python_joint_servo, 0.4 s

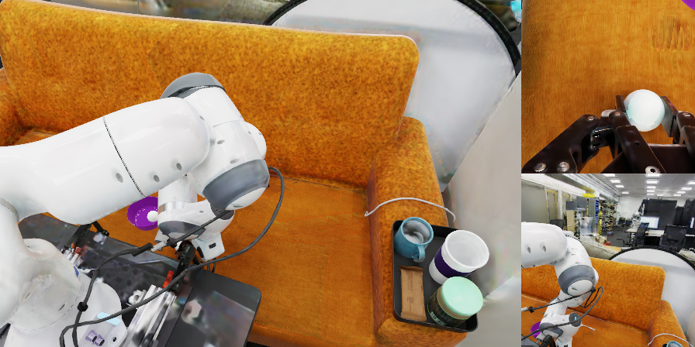R joints -42 86 22 -118 26 183 20, 325 19 21, -5 47 -88, 99 11 0, 37. Camera -74 -383 1065, 57 20 -79, 33 -94 0
arm.servo_j([-0.735, 1.505, 0.390, -2.054, 0.450, 3.191, 0.355])
arm.gripper.move(0.037)

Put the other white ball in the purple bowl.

arm.servo_j([-0.735, 1.495, 0.391, -2.063, 0.453, 3.191, 0.357])
arm.gripper.move(0.036)
